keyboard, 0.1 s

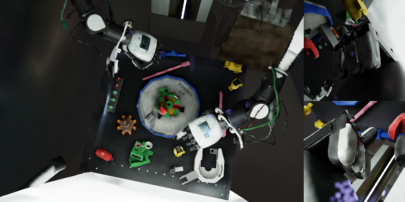R -37 1098 446, 5 98 17, -95 0 30, 30, tips 19 99 73, 20 44 78, 16 74 8, 35 72 0, 52 73 -14. L 137 1116 193, -49 76 42, -76 -15 -63, 89, tips 30 -127 71, 26 -12 75, 21 -72 11, 36 -69 -3, 50 -67 -14. Camera 1182, 0 97 25, 100 0 0

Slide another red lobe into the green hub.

R> f1 x3 L> z6
